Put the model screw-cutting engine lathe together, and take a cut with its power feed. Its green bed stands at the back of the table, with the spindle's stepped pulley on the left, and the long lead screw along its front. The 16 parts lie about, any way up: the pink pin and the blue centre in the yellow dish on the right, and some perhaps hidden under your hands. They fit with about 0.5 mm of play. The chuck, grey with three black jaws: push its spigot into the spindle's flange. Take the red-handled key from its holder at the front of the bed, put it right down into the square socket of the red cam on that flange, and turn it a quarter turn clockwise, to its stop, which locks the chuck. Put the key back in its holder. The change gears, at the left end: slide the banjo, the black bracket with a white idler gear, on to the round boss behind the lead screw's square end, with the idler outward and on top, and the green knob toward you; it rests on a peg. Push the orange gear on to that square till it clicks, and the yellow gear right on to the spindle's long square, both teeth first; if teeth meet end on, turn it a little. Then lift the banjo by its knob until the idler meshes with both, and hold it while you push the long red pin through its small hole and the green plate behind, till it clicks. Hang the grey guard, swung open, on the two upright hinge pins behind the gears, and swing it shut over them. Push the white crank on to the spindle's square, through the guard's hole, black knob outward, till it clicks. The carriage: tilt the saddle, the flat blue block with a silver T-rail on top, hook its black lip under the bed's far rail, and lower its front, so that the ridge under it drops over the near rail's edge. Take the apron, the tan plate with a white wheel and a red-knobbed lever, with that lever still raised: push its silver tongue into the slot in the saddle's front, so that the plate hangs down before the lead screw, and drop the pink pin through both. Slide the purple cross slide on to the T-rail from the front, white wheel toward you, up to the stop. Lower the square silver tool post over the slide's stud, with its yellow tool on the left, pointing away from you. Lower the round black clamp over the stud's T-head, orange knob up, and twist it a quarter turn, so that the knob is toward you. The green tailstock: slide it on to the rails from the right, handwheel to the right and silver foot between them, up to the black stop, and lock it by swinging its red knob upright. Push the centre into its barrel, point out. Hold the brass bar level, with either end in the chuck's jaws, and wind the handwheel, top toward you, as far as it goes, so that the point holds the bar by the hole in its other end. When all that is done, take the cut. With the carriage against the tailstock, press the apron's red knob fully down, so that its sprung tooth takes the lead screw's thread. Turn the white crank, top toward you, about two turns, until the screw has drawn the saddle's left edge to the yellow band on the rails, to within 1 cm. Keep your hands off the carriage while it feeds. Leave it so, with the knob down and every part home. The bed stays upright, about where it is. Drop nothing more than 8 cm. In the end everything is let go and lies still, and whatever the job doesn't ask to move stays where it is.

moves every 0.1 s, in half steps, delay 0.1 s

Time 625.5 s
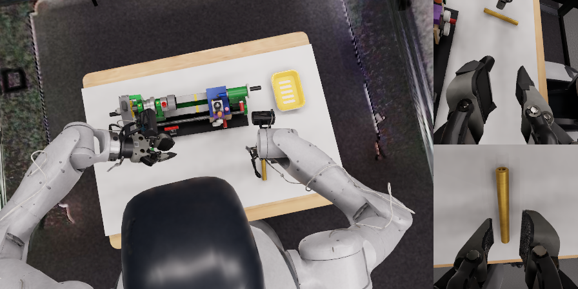C582 R540829290500600501600500504026e600752241 L472785289589545500519462410020e380731223

R496502496
R496502496
R496502496
hold
hold
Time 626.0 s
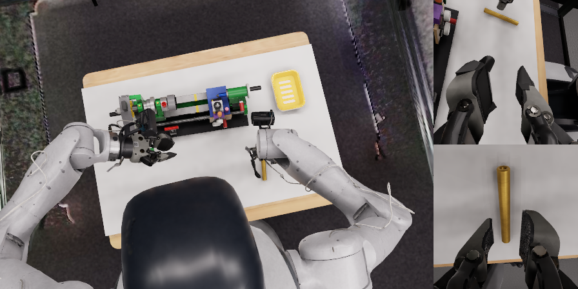C582 R540829290500600500600500504026e599752240 L472785289589545500520462410020e380731223

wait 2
R500506500
R498512500
R498514500
R496514500500498498500
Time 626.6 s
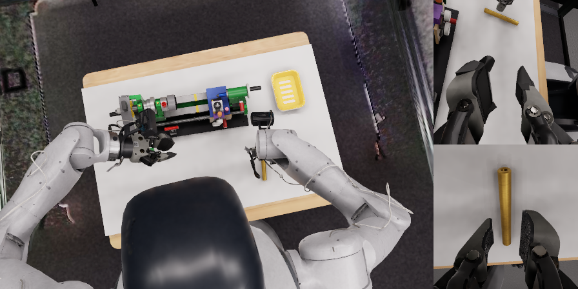C582 R540831290500600500600500504026e599753240 L472785289589545500520462410020e380731223

R498514500
R498514502
R500514504
R498512502e499498508
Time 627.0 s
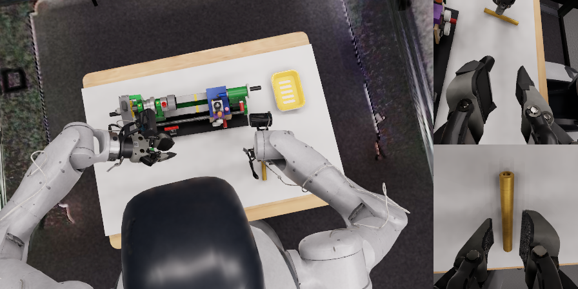C582 R539834289501600501600499505026e598754240 L472785289589545500520462410020e380731223

R500512500e499496508
R504512504
R506512504
R502512502
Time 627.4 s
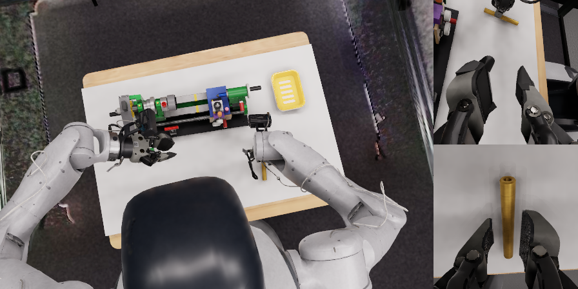C582 R539837289501600501600499505026e597754241 L472785289589545500520462410020e380731223

R500514500
R500512500
R500510500
R500506500
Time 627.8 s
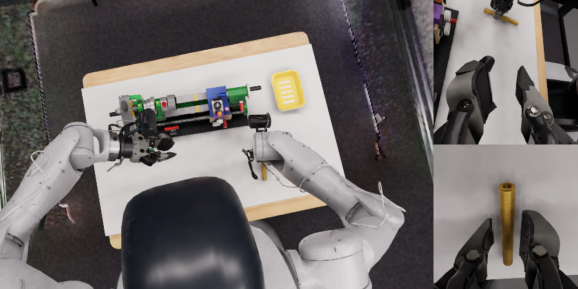C582 R539839290501600501600499505026e596755240 L472785289589545500520462410020e380731223

hold
hold
hold
R500500502500500500474
